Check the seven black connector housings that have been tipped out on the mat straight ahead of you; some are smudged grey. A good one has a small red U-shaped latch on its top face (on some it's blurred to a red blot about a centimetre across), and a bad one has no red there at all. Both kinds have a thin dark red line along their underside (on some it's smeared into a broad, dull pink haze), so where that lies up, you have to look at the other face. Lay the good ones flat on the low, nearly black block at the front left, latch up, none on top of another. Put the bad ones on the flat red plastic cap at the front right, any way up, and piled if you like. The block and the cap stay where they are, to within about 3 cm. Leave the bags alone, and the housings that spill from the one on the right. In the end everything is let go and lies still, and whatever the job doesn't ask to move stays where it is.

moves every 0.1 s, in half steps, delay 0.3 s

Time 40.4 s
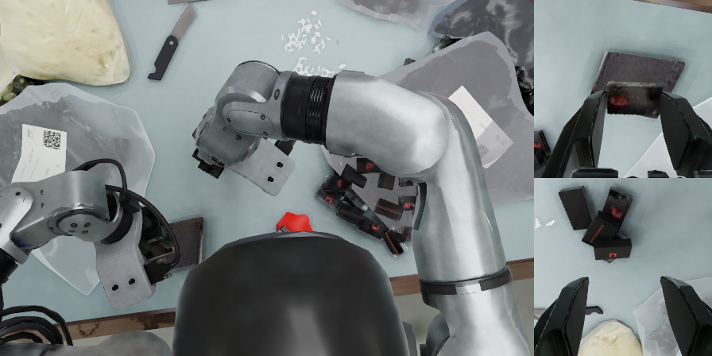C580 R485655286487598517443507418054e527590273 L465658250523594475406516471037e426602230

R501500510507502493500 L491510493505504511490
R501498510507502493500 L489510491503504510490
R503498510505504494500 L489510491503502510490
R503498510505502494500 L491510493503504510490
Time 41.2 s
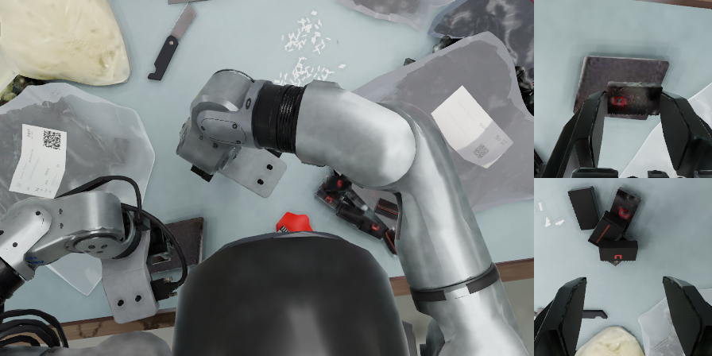C580 R484656287495597523444516419055e522590271 L463661248511597480403506478037e426601229

L493510491
L493512491499500506490
L495514491
L495512491
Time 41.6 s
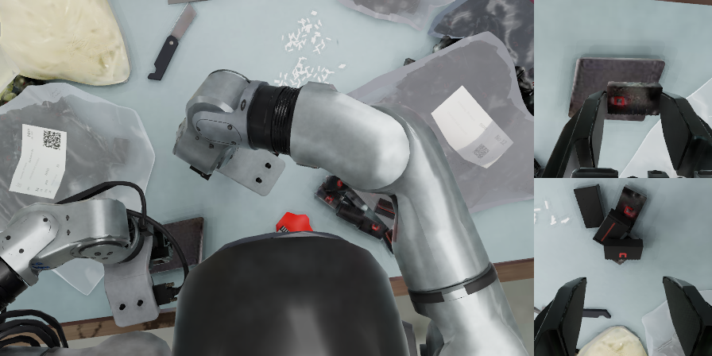C580 R484656288497597524443518420055e521590271 L462662248508598482402504480037e426601229

L497508494
L497506494
L497504494
L497504494
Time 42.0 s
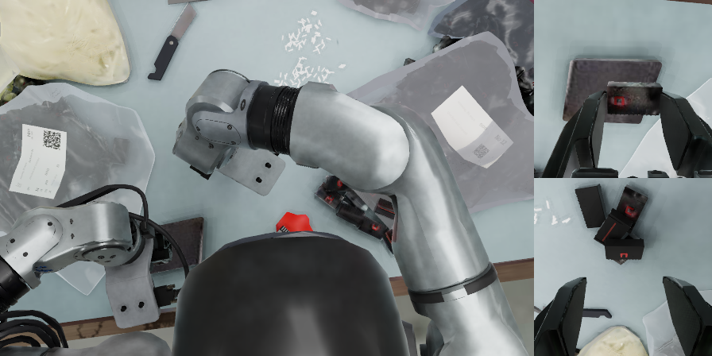C580 R484656288497597524443518420055e521590270 L461663247506598482402502480037e426601228

L499504494
L498504496
L498502496
hold
hold
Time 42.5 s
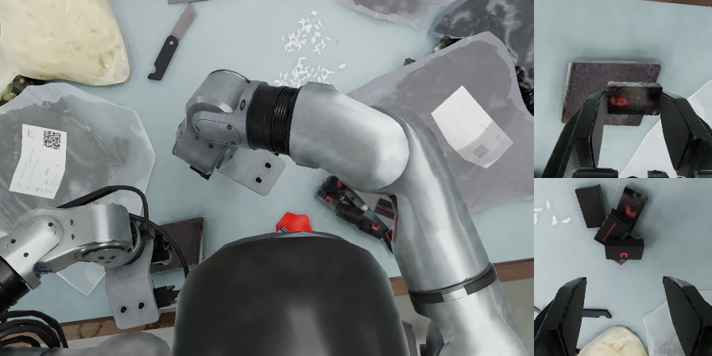C580 R484656288497597524443519420055e521590270 L461664247506598482402502480037e426601228

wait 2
R498508502 L498502500
R498514502 L498506500
R499524506 L496512500
R501530510 L496516500
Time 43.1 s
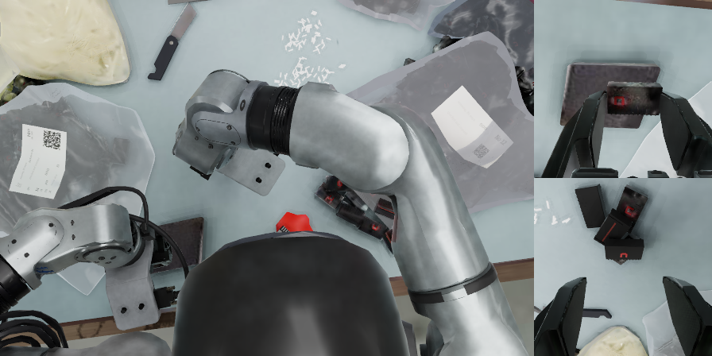C580 R484656288497597524443519420055e521590270 L461664246505598481402501480037e426601228

R501528510 L498522500
R501522508 L498524500
R501512506 L500522500
R502508504 L500518502
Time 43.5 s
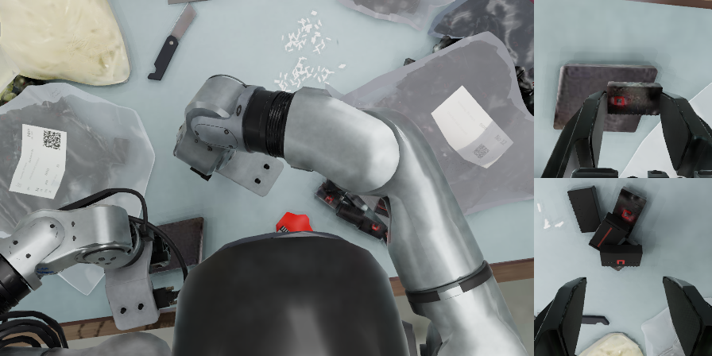C580 R484660288497597524443518420055e520593270 L460666246505598481402501480037e426602228

R502504502 L502512502
L500508502
L502504500
hold
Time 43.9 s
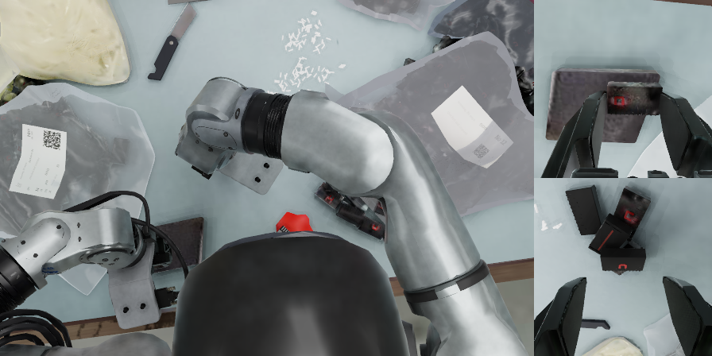C580 R484661289497597524443518420055e520594270 L460669246505598481402501480037e426604229

L504502500500500500514
L504500500500500500513
L502500500500500500509
hold
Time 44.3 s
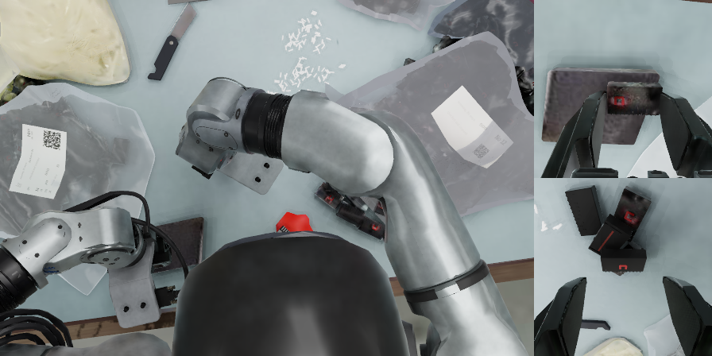C580 R484662289497597524443518420055e520594270 L460670246505598481402501480038e426604229

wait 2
L500496500
L500494502
L500482502
L500472504
L500464504500496498500
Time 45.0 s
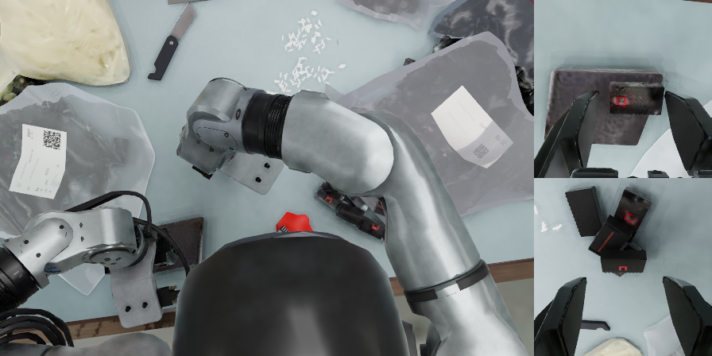C580 R484662289497597524443518420055e520594270 L460670246505598481402501480048e426604229

L499464506499494494500
L499466506499492494500
L497468510497486490500
L494470513495478487500
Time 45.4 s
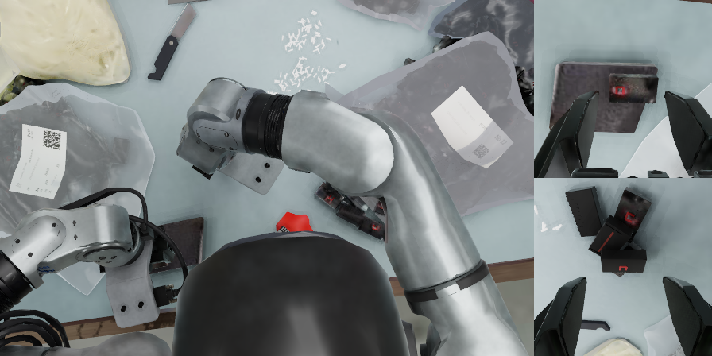C580 R484662289497597524443518420055e520594270 L459665247505598482402501479048e426601228

L494476513495480487500
L494478519494476481500
L489478523494468479500
L492482521496472483500
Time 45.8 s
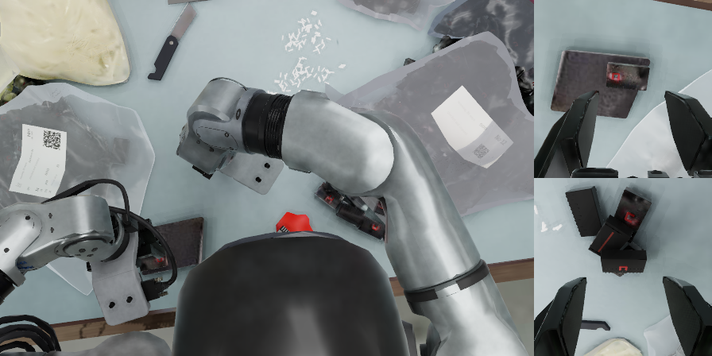C580 R484662289497597524443518420055e520594270 L458661248510597480404504471048e426598227

L492482521496472481500
L492480521494470479500
L490484519496472483500
L490482517494470481500
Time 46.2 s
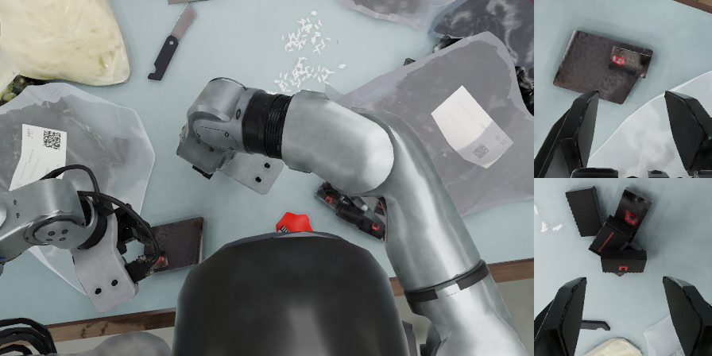C580 R484662289497597524443518420055e520594270 L457659251522595478410511457048e426597226

L488480521494468479500
L490482519496472483500
L490482521496472483500
L488480521494468481500
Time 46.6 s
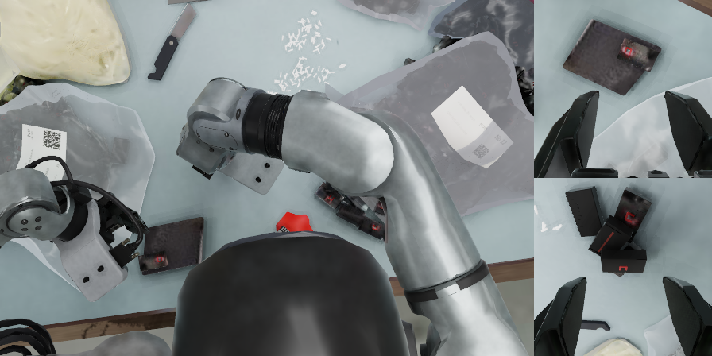C580 R484662289497597524443518420055e520594270 L455656253535591479420518443048e426597225

L488484519496472483500
L490482521496472481500
L489480523494468479500
L492482521496472481500
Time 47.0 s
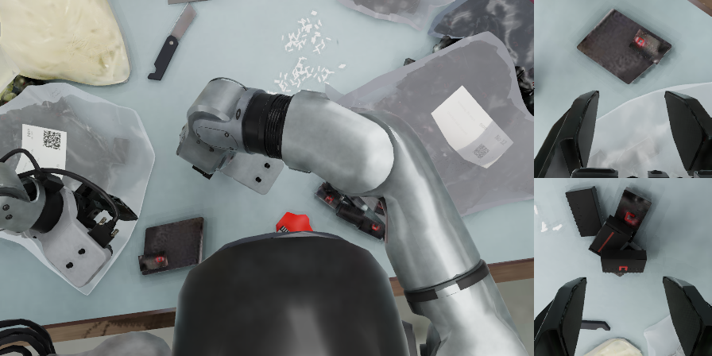C580 R484662289497597524443518420055e520594270 L453653257547586483434522428048e426597225

L489480523496470481500
L487480525496468479500
L489482523496474483500
L487480525496472481500
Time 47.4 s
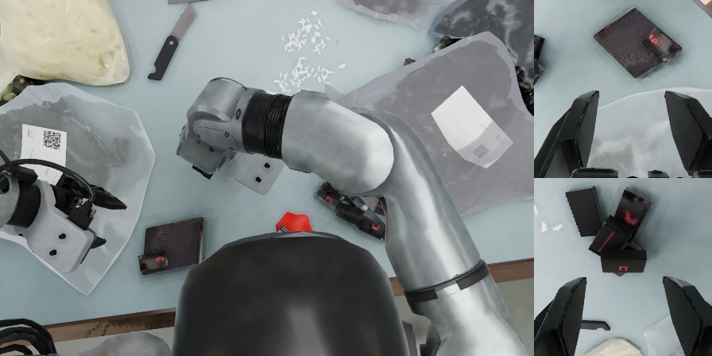C580 R484662289497597524443518420055e520594270 L452652259557581487446524419048e426598226

L485478526496468481500
L487482525498470484500
L485480524496470483500
L483478526496466481500
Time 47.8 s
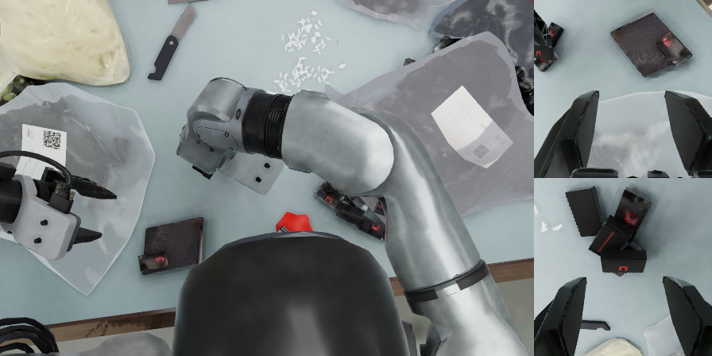C580 R484662289497597524443518420055e520594270 L450649263567574494464525410048e426599226

L485482522498472484500
L485482522496470483500
L481478526496466481500
L483482522496470483500
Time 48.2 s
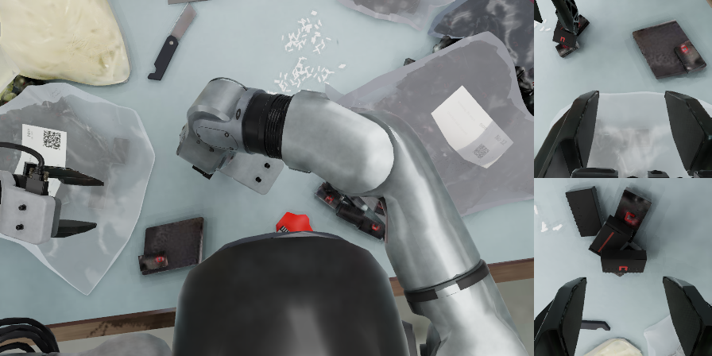C580 R484662289497597524443518420055e520594270 L448647265573568502480524405048e426600226

L483480524496470483500
L481478526496468483500
L483480522498472486500
L481480522498472486500
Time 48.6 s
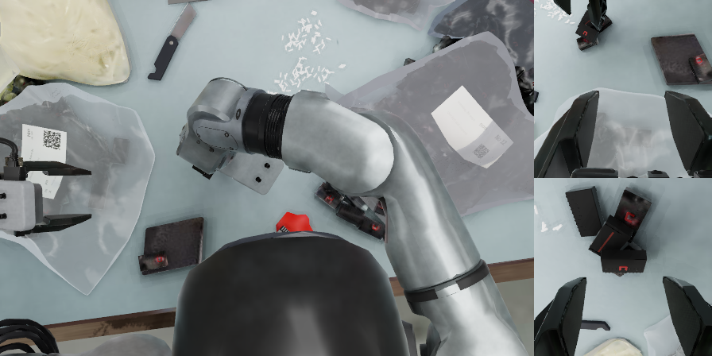C580 R484662289497597524443518420055e520594270 L446644269578561513499521402048e426600225

L479480524498470486500
L479480524496470485500
L479480522495470487500
L479480522497472488500
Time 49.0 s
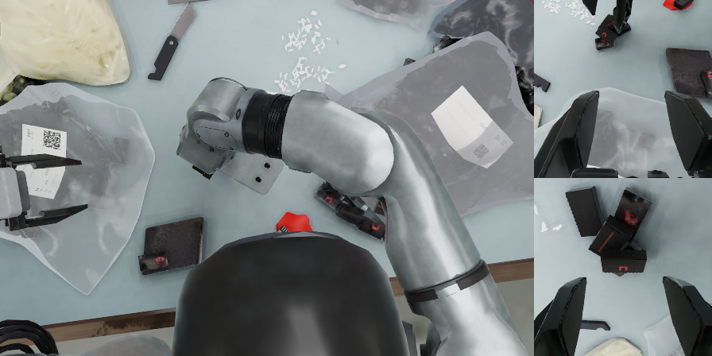C580 R484662289497597524443518420055e520594270 L444642272581554522516517403048e426600225

L480480520497474488500
L484482518499476490500
L482484518499478492500
L484484516499480492500
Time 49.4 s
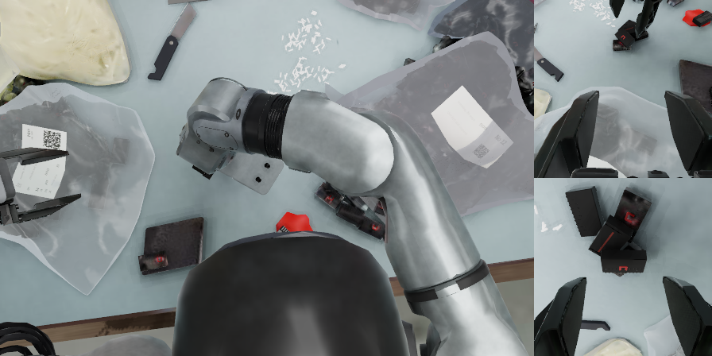C580 R484662289497597524443518420055e520594270 L442640275582548532530511405048e426599224

L484484516499482492500
L484486514499482492500
L485486512501482494500
L485486512501482494500
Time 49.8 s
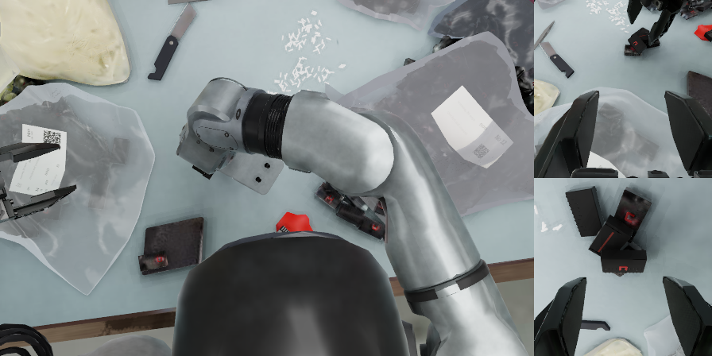C580 R484662289497597524443518420055e520594270 L441638277581545539540506409048e426598224

L487486511500488496500
L487488513500488496500
L487486513500486496500
L486484515501484494500
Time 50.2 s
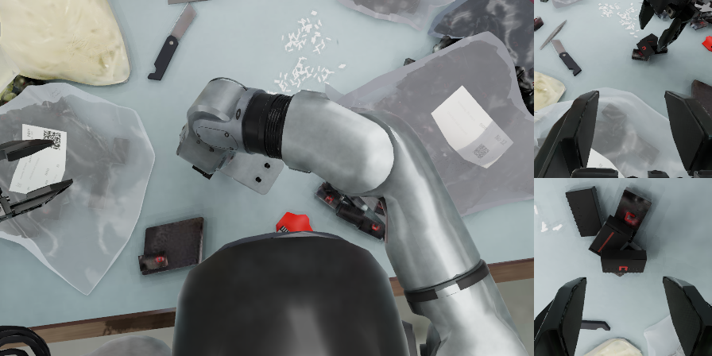C580 R484662289497597524443518420055e520594270 L440638278579542544547503412048e426598223

L487484513501484494500
L485488512501484494500
L485488512500484496500
L485486512500486496500
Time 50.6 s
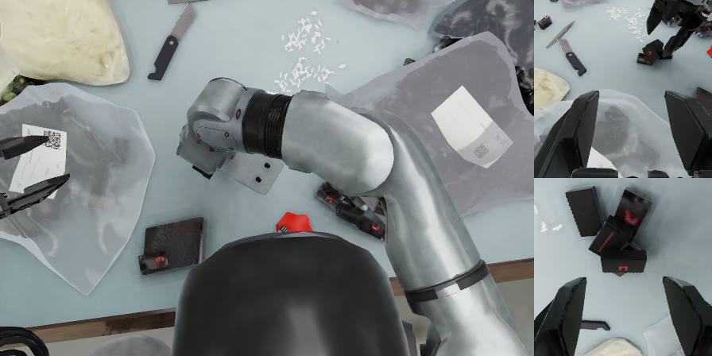C580 R484662289497597524443518420055e520594270 L439637280578540548552500415048e426597223

L487488509500490498500
L489490507502492500500
L489490505502494502500
L489492505
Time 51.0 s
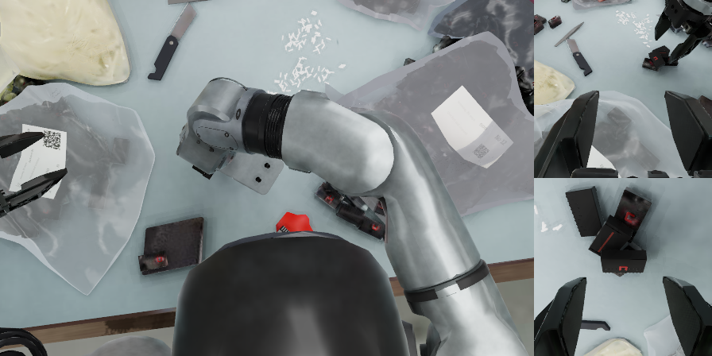C580 R484662289497597524443518420055e520594270 L438636281577538552557497418048e426596223

L489492505
L489492505
L493492505
L496494504
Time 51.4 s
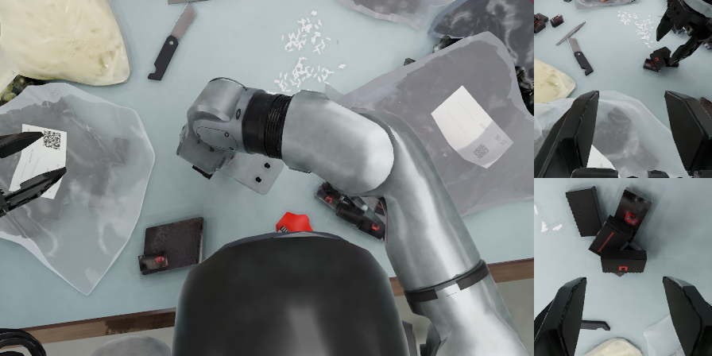C580 R484662289497597524443518420055e520594270 L438636281576539552558496418048e426596223

L498496502
L500496502
hold
hold
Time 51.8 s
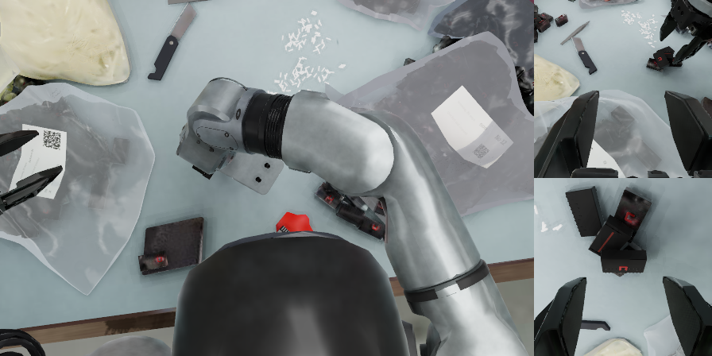C580 R484662289497597524443518420055e520594270 L437635281575539554559497419048e426596223

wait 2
R500502502
R500506502
R499514506
R499520506
R499524510
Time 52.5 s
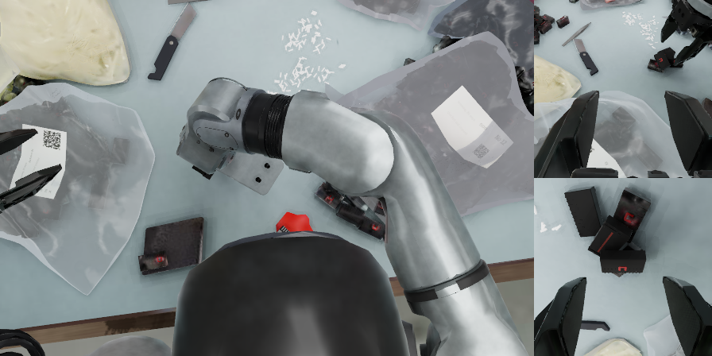C580 R484662289497597524443518420055e520595270 L437635281575539554559498420048e426596223

R501526510
R499524510
R499520510
R499514508
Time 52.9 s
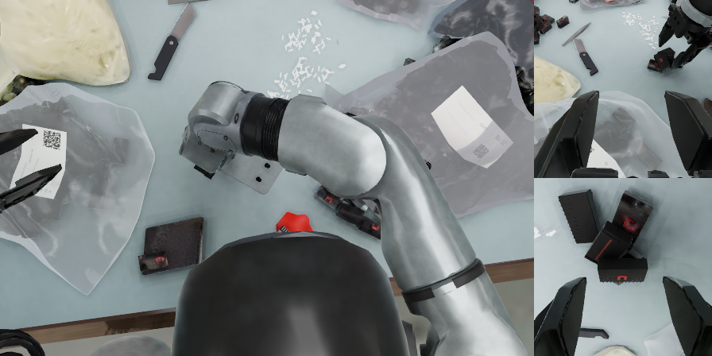C580 R484666290497597523443518420055e519597270 L437635281575539554559498420048e426596223

R501508508
R502504504
hold
hold
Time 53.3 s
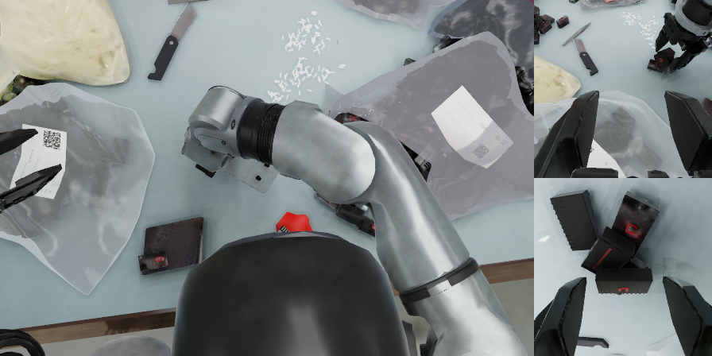C580 R484669291497597524443518420055e518599269 L437635281575539554559498420048e426596223

hold
R500500502500500498470
R500500502500500498470
R502500502500500500481
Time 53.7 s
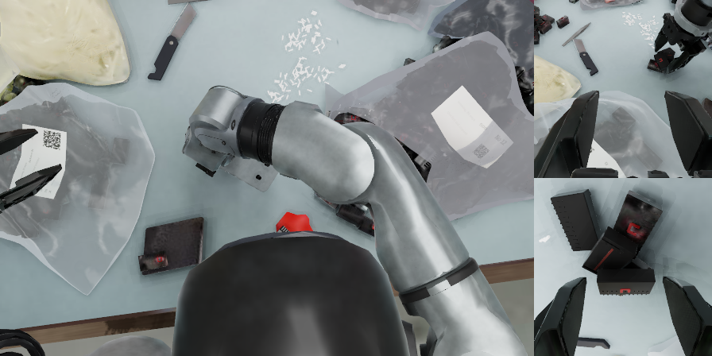C580 R484669291497597524443518420055e518599269 L437635281575539554559498420048e426596223

R500500502502500500488
R498500500502498500488
R498500498500500500488
R500496500
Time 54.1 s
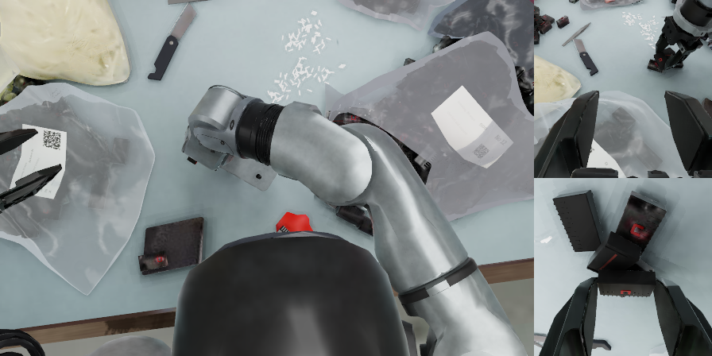C580 R484669291497597524443518420038e517600269 L437635281575539554559498420048e426596223

R500494500
R500482500
R498474498
R491468487500504504490
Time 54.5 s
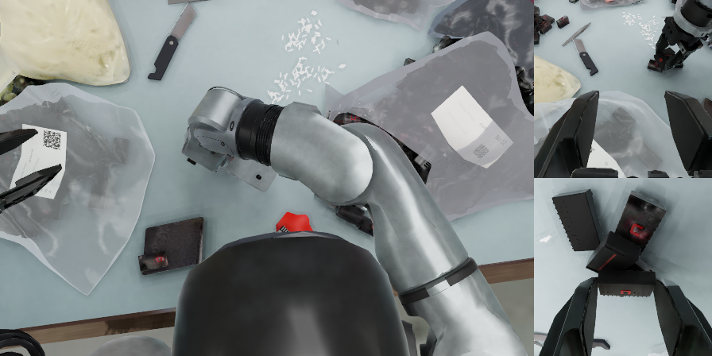C580 R484669291497597525443519420038e518599269 L437635281575539554559498420048e426596223

R486468478501508506490
R474472463503518510490
R463478450502526514490
R455488437504534519490
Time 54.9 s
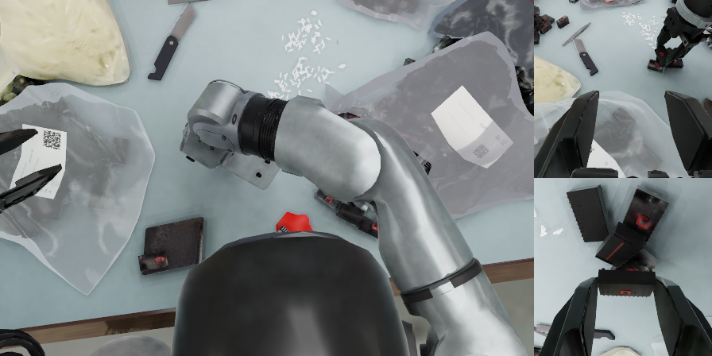C580 R484665291498596526441520422038e519597270 L437635281575539554559498420048e426596223

R454496430504538521490
R452498428506540521490
R450498426505540523490
R450496428505542523490
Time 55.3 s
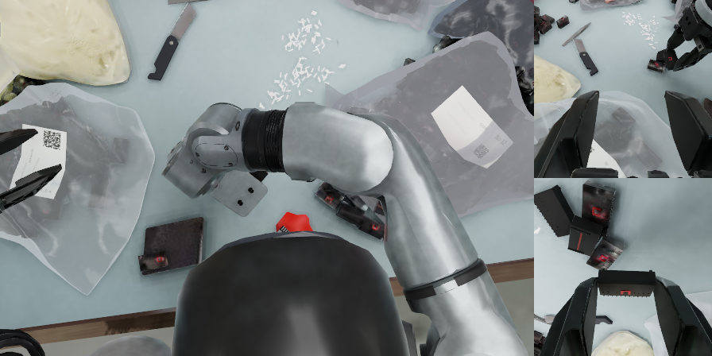C580 R478663283495595532427518434038e519598270 L437635281575539554559498420048e426596223

R452496430505542523490
R467496454504530517490
R472496463504526515490
R474496465503524512490
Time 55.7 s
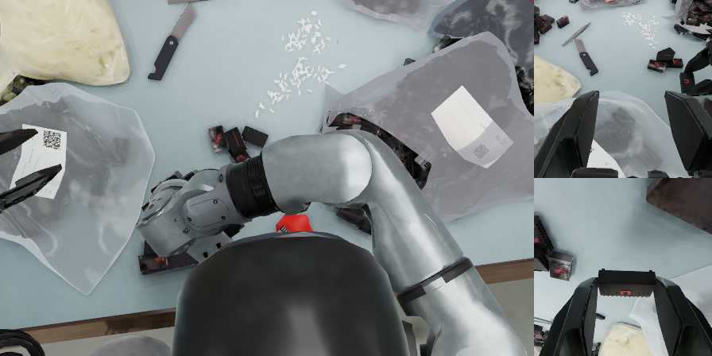C580 R470663270493592538412512453038e516603267 L437635281575539554559498420048e426596223

R471498456503524512490e463500468
R481498476503520510490e472488477
R488502479501516508490
R490504479497514506490
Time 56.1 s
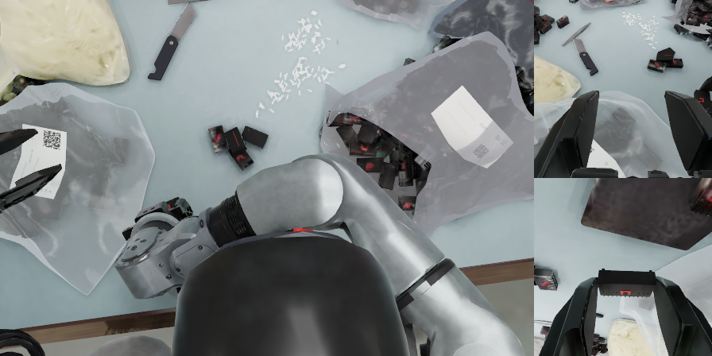C580 R466663264492591541407508464038e511606263 L437635281575539554559498420048e426596223

R487502474497512506490
R490502481499512506490
R490500483499512506490e482490482
R493500487500508504490e484484484
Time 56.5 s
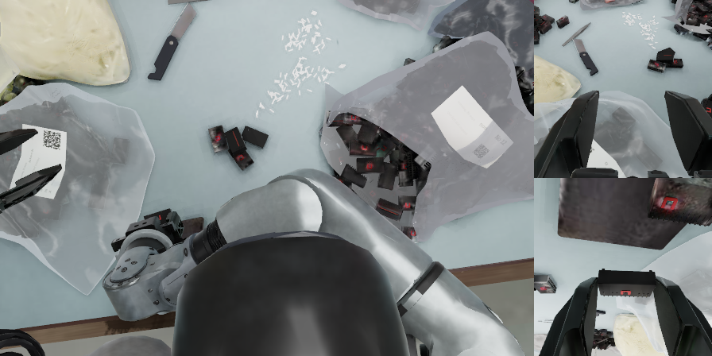C580 R463663261492589545404505472038e507605259 L437635281575539554559498420048e426596223

R496504485498508504490
R496506481496510504490
R494504483498508504490
R495502489498506502490
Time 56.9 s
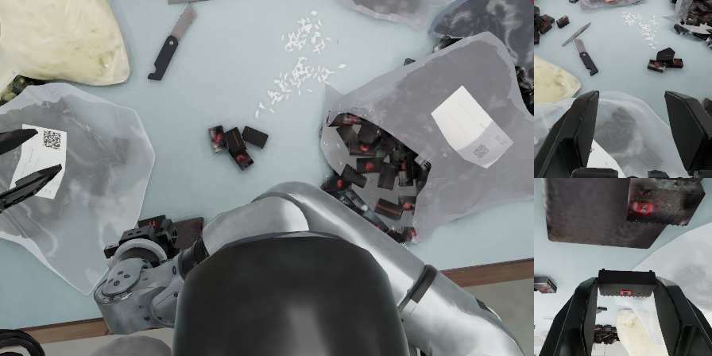C580 R461663259492588547402503478038e504604255 L437635281575539554559498420048e426596223

R499502494e496494496
R501502494
R501502494
R501504492
